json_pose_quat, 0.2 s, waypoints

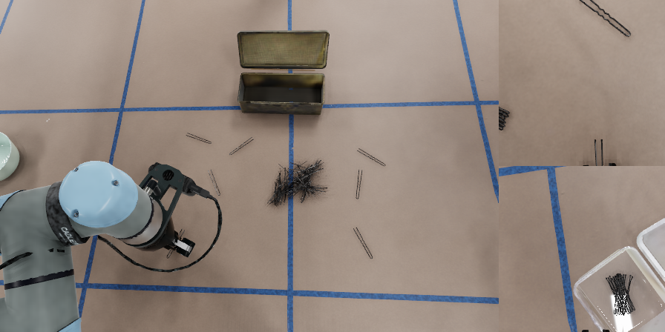R 398 -429 70, 0 0 -100, -18 -98 0, 16. L 288 223 14, 0 0 -100, -42 -91 0, 21. Camera 160 -4 706, 38 11 -92, 3 -99 -10
{"right": {"position": [0.398, -0.429, 0.070], "rotation": [0.000, 0.996, -0.088, 0.000], "gripper": 0.016}, "left": {"position": [0.288, 0.223, 0.014], "rotation": [0.002, -0.976, 0.217, 0.000], "gripper": 0.021}}

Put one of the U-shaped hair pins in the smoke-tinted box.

{"right": {"position": [0.347, -0.334, 0.071], "rotation": [0.000, 1.000, 0.021, 0.000], "gripper": 0.015}}
